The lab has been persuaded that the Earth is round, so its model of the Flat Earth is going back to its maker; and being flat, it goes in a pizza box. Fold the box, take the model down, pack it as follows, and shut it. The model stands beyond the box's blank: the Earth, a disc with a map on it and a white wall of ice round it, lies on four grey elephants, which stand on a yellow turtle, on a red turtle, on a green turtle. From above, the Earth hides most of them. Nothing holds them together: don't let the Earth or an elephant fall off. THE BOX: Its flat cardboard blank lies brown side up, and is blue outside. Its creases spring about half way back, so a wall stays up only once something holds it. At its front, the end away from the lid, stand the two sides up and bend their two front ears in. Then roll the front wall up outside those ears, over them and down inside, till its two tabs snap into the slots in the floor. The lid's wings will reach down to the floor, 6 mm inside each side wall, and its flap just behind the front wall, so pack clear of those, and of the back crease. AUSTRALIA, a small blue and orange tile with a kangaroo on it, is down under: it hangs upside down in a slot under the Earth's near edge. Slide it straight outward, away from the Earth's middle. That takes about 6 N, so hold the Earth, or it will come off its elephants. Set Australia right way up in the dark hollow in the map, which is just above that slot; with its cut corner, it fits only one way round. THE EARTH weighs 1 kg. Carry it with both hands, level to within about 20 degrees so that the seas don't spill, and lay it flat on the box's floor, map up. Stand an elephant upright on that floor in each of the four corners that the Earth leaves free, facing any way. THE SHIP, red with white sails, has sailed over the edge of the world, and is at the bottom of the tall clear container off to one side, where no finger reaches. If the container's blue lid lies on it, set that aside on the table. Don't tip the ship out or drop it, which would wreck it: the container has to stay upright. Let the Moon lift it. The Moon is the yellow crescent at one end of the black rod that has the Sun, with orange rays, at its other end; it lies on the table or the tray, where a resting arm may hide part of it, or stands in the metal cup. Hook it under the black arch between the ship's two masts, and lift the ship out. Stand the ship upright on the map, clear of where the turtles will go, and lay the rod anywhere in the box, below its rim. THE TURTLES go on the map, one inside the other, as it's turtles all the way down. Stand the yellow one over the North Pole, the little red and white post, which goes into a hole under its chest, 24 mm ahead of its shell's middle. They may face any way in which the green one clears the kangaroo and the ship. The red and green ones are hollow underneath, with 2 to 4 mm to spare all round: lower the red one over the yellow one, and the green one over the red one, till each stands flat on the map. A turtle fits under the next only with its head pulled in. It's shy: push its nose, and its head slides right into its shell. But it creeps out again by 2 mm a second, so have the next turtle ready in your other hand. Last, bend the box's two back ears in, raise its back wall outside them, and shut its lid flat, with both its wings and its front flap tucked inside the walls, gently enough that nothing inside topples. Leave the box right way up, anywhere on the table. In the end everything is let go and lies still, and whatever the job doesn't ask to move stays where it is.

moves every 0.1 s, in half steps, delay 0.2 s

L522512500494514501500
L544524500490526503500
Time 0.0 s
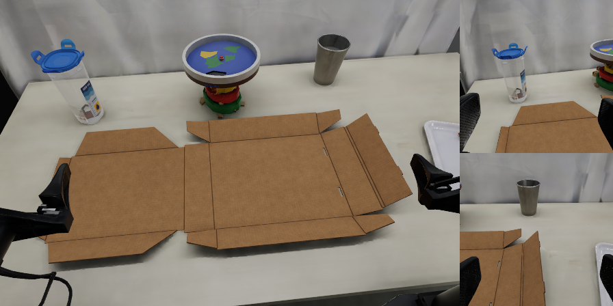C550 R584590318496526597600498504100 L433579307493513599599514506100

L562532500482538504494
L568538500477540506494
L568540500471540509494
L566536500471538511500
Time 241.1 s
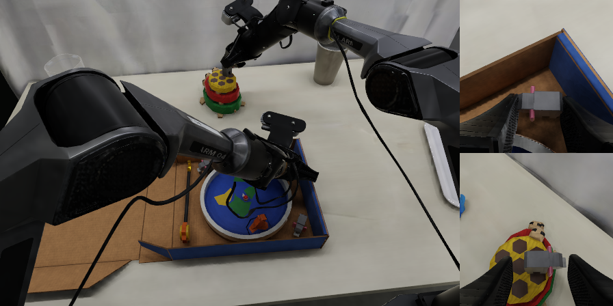C550 R501607410445571544562500579045 L529633349529576558589500455035

R507498507 L500494500500500498510
R507498507 L500494500500500498508
R508500505 L502490502
R508502505 L502490502
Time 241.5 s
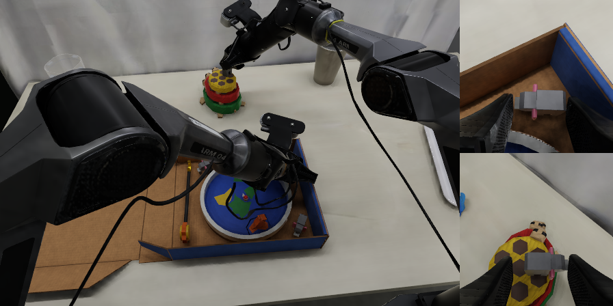C550 R500608410444571543561500579045 L529634348528577557589501455044

R506502503 L502490502
R500508502 L502490502
R494516499 L502492502
R492522501 L502482502
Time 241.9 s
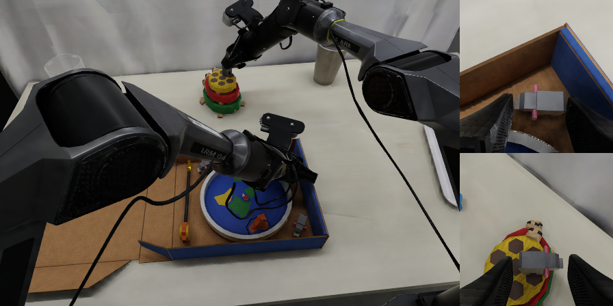C550 R501608411445571544562500579045 L529633348528577558590500455044

R492524503 L504470500
R493518505 L502462500
R494508503 L502464500
R496500504 L496450504
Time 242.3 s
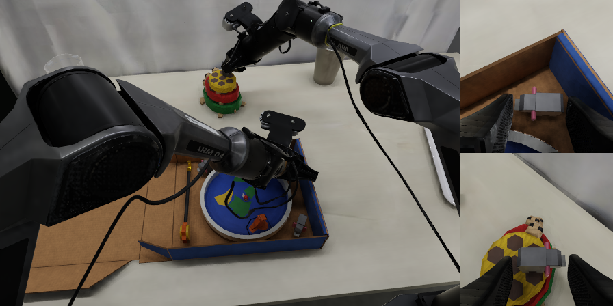C550 R501612411445572543562501579045 L529631348529576558589500455044

R494494503 L491436505500498502500
R494494503 L474440504499498506500
R496494504 L458454502499496508500
R496496502502500500460 L438470500497494512500
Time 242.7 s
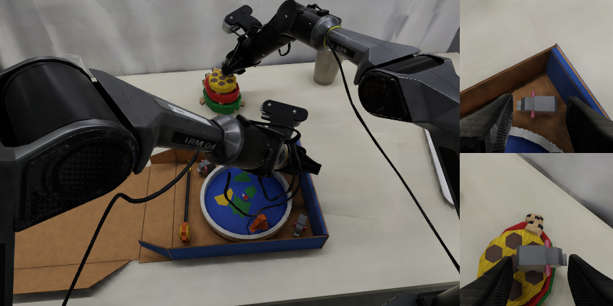C550 R501613411445572542562501579045 L528624347529577557589500454044

R496496502502500500460 L422482497497494516500
R496498500502500500465 L414486494495494516500
R496498500500500500466 L412486492495494516500
R498500500500500500466 L414486492493494513500
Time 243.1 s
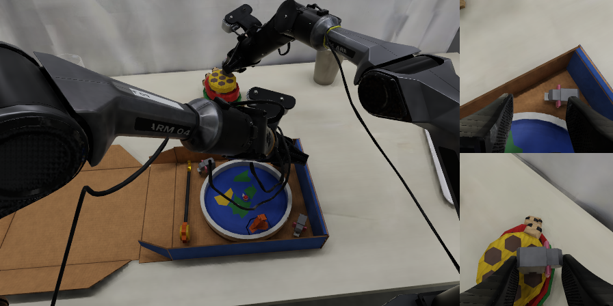C550 R501612411445571543562500579035 L519618347523579557590505456044

L414486492493494513500
L417486491491494511500
L417486491491494511500
R502478498 L417486491491492509500
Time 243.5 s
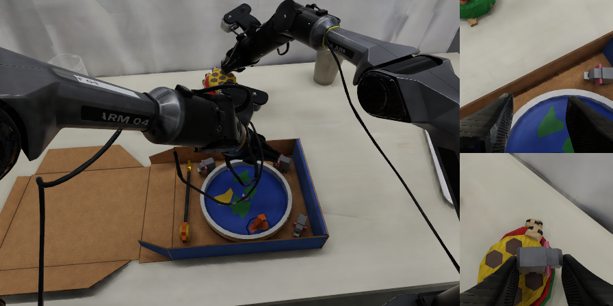C550 R500612411445571544562500579035 L503615346515583554591510459044

R502454496 L417486491491492509500
R501436488498498498490 L417486489489492507500
R500424480498496498490 L417484489490492505500
R496432455498488496490 L421486489490490503500
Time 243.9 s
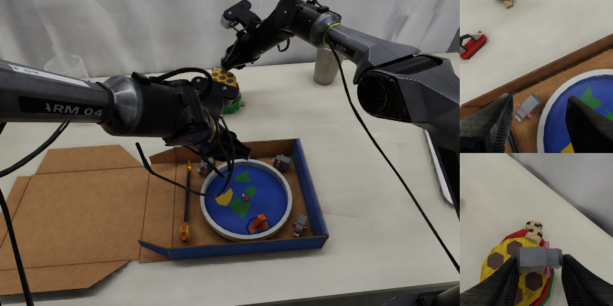C550 R500609411445571544562500579035 L491613345509585551592513463044

R490444433498482496490 L427488489490490503500
R489464425497478494490 L431488490490490501500
R487482423497478494490 L433488490490492499500
R487496419495478493490 L433488490492492499500
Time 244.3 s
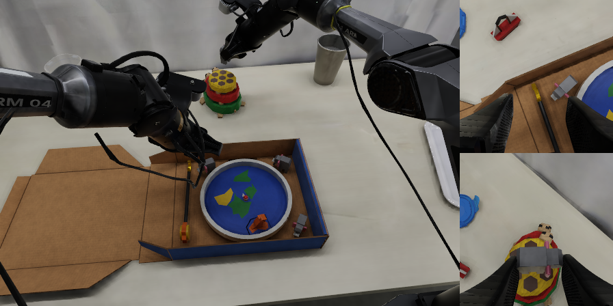C550 R500600405444573540558499582035 L478610343504588547594513468044

R488502415495476493490 L435488490492490497500
R486506414494476495490 L431486488492488497500
R486508414496474496490 L425486489492486495500
R486510414498476498490 L423486487493486493500
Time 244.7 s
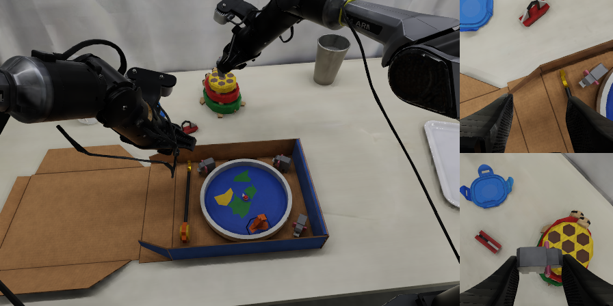C550 R498600392443577529547501588035 L466608342502590544596511473044

R485510416498476498490 L423486489493486491500
R485510416500476498490 L423484489495486491500
R485510416500476498490 L423482489497484490500
R485512416500476500490 L429484490499486490500
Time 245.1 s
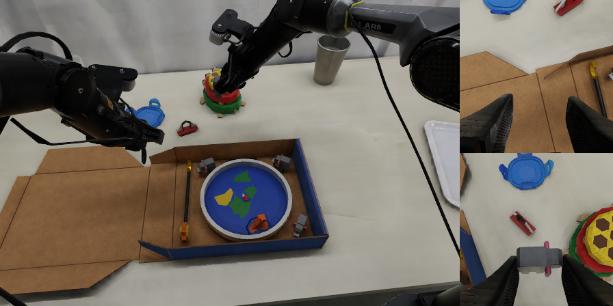C550 R496603377442579519534502594035 L452605341501591541598507482044

R485512416500476500490 L435486490499486490500
R485512416500474500490 L463490493499492494500
R486512414500474500490 L484494497
R486512414500474500490
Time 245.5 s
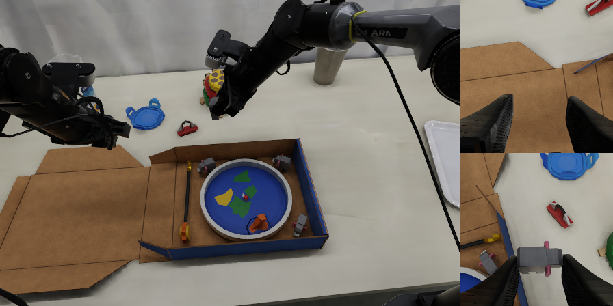C550 R494606364442581510521503598035 L440603339502591540600502491044

R486514414500474500490
R488514415502474500490 L504498500
R488514415502474502490 L504498502
R488512415502474502490 L504498502
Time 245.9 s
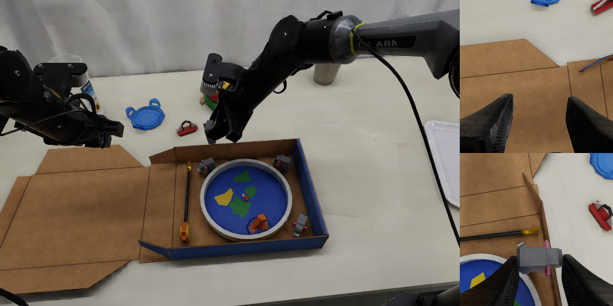C550 R492610348442581499504504600035 L439603339502592540600502492044

R488512415502474502490
R488514415502474502490
R488514413502472502490
R488514415502472502490
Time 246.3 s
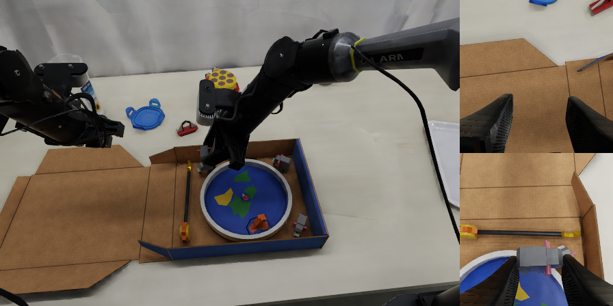C550 R490612335442581492491503600035 L439603338502592540600501492044

R488514415502472502490
R489514421502474502490
R491512425504476502490
R494514433504478502490
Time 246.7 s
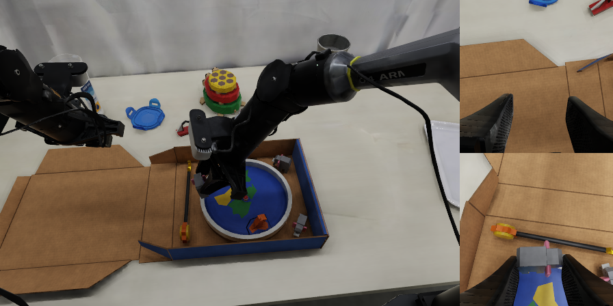C550 R487616320444581483474502596035 L439602339502592540600501492044

R495514443502480504490
R496512453502484504490
R497510464500488502490
R500514476500494500490
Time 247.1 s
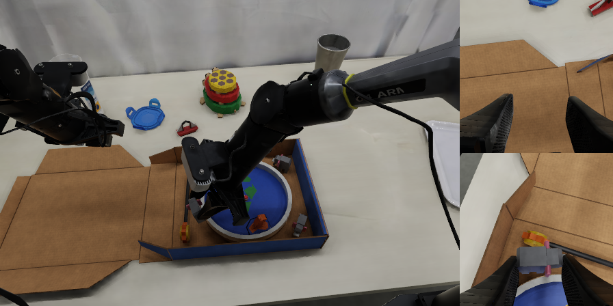C550 R486618311446581478463500593035 L439602339502592540600501492044

R501516486
R503520492
R503524492
R503526492
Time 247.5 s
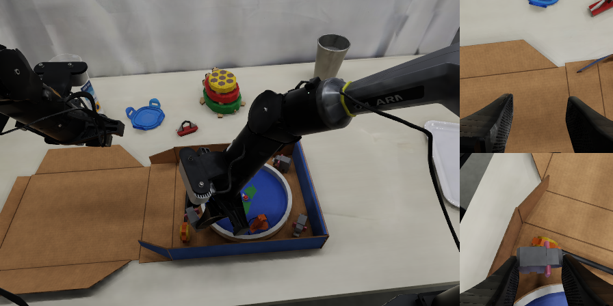C550 R486619308446581477460499592035 L439602339502592540600501492044

R505528492
R505522492
R505516492
R505510492
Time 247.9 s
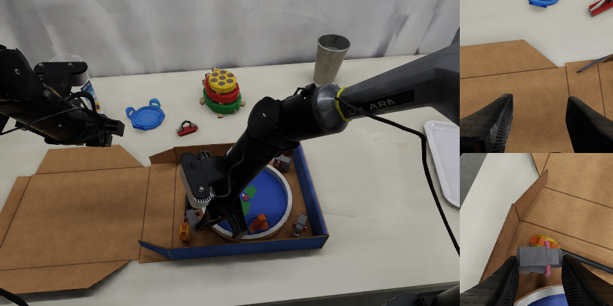C550 R485622309445581478461498592035 L439602339502592540600501492044

R505508492
R505508492
R505508492
R503506494
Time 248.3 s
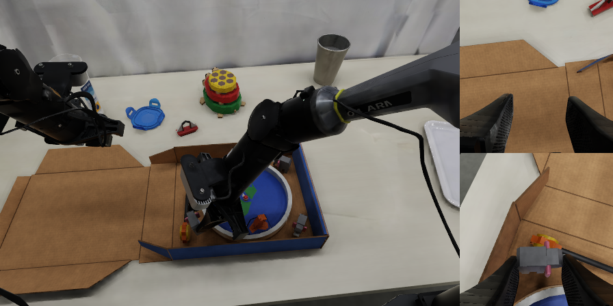C550 R486623308445581478461498592035 L439602339502592540600501492044

hold
hold
hold
hold
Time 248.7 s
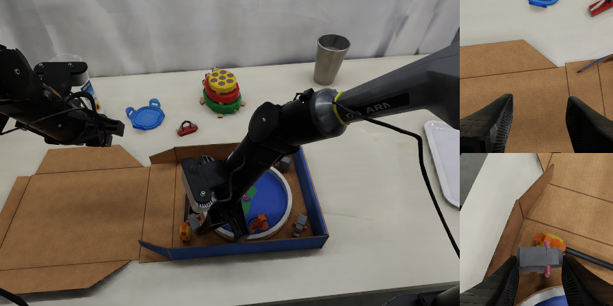C550 R486624308446581477460499592035 L439602339502592540600501492044

R502510502
R506522505
R508530505
R507532507
R505520507
R505518509
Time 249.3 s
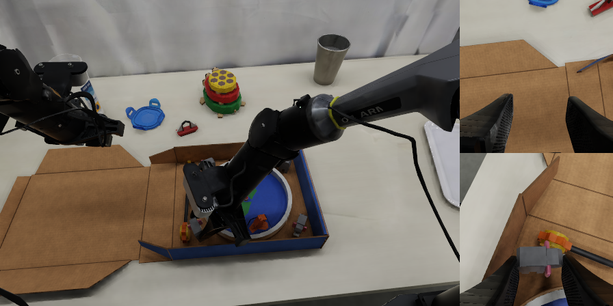C550 R486627307446581476459500591035 L439602339502592540600501492044

R505518509
R505520509
R505514509
R503506508
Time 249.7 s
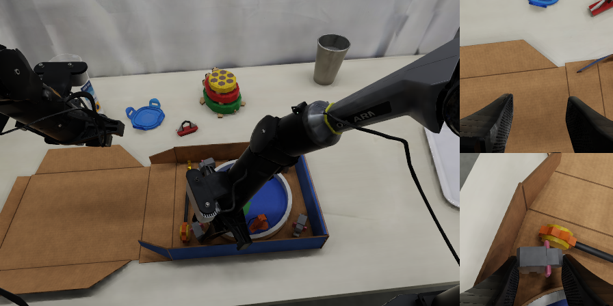C550 R487630307446581476459500591035 L439602339502592540600501492044

R503500508
R503502506
R503506506
R501510506
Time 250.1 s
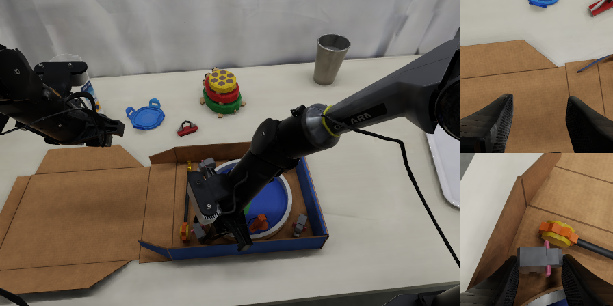C550 R487632307446581476459500591035 L439602339502592540600501492044

R501512506
R501512506
R503510506
R503510506
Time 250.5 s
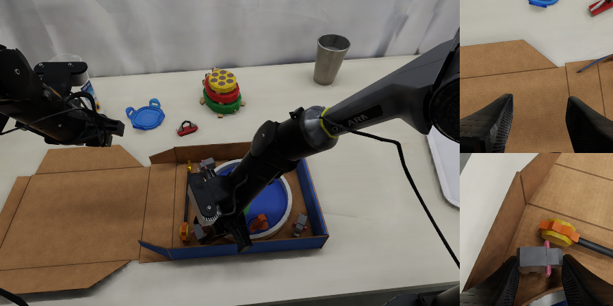C550 R487633307446581476459500591035 L439602339502592540600501492044

R505510507
R505508507
R505508507
R505510507
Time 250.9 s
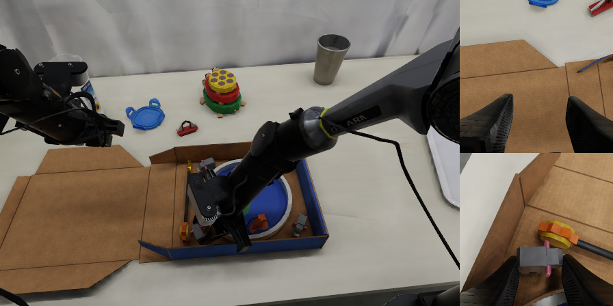C550 R487633307445580476459499591035 L439602339502592540600501492044

R505510507
R505508507
R506508505
R506508505
R506508505
R506506503
R506502503
R506498503
R506498503
R504498502
R504498502
R504498502
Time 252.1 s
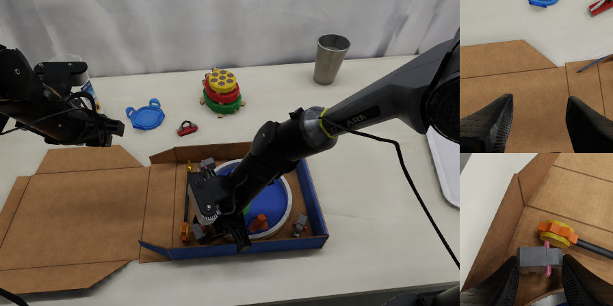C550 R487633307445580476460500592035 L439602339502592540600501492044

R504498502502498500514
R504498502502498500510
R504498502502498500508
R500496500
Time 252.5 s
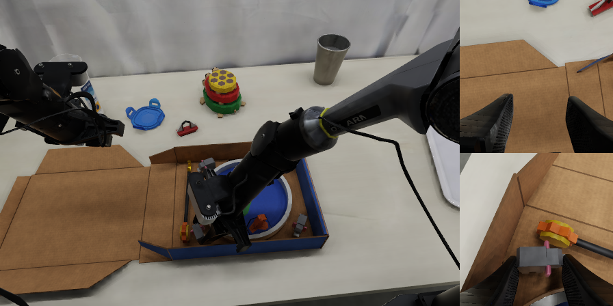C550 R487633307445580476460500592040 L439602339502592540600501492044

R500496500
R500496500
R500496500
R500496500
R500484500
R500474498
R500464498
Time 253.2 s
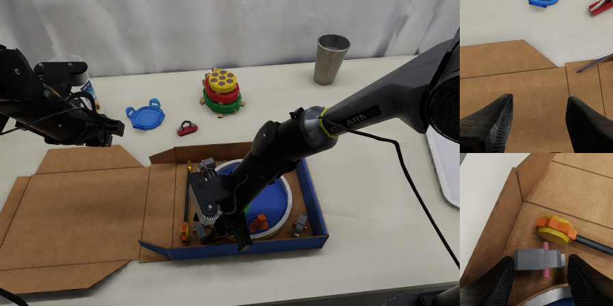C550 R487634308446581477460499591045 L439602339502592540600501492044

R495458493
R493440493
R490424495498500502500
R492428523498510500500
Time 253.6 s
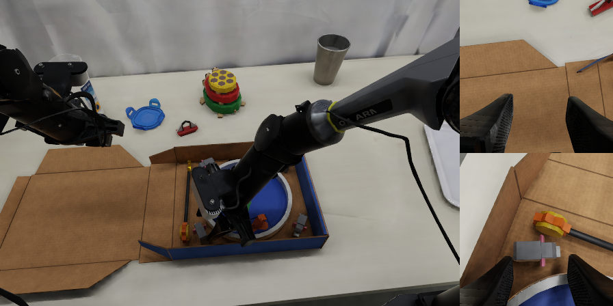C550 R489630309447582478461500592045 L439602339502592540600501492044

R494442548496520498500
R496460562496526498506
R496468562496526498506
R496472564496528498506
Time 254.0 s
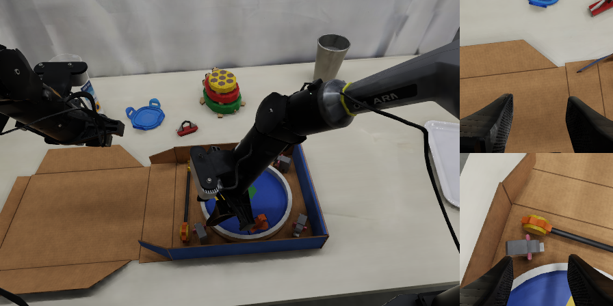C550 R490622316447583482470501595047 L439602339502592540600501492044

R496474568496530498500
R497478574496532496505
R497482576496532496500
R499482576496532496505
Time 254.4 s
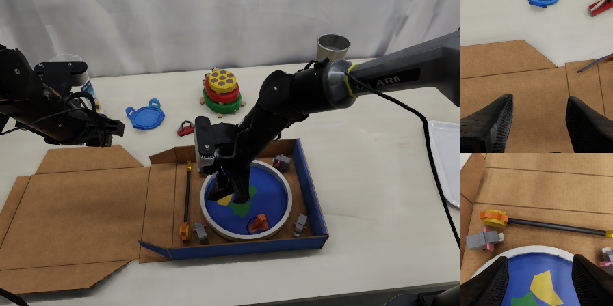C550 R491620327447584490485502599053 L439602339502592540600501492044

R499482576496532496500
R499480576498532498505
R499480576498532498500
R497480576498532500505
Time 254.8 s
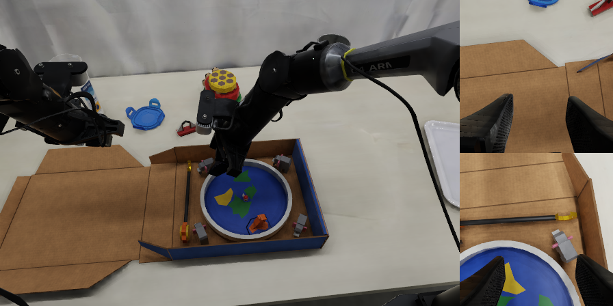C550 R492618341449586500504503600059 L439602339502592540600501492044

R497480576500532500500
R497480578500532500505
R499478578502534500500
R499478580502534500505
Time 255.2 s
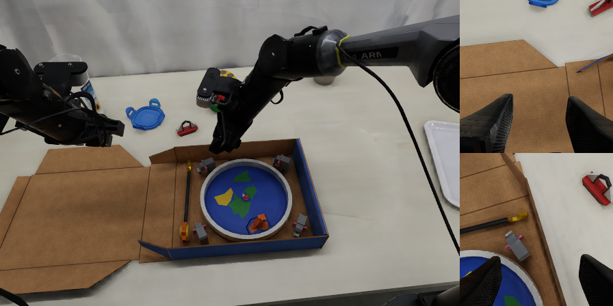C550 R494617354451587509523503597065 L439602339502592540600501492044

R499478578502534502500
R497478578504534504505
R497478578504534504500
R497476580506534505506
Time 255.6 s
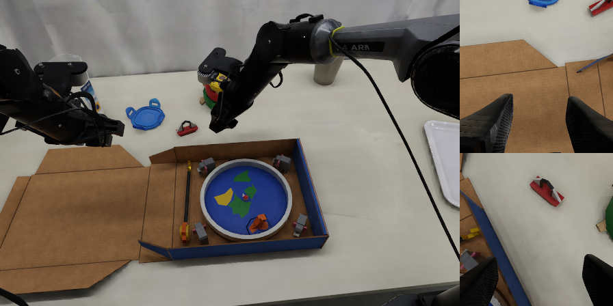C550 R496615368455587519542502591071 L439602339502592540600501492044

R499476580505534507500
R499478580505534507505
R499482578507534509500
R495484552505524507500
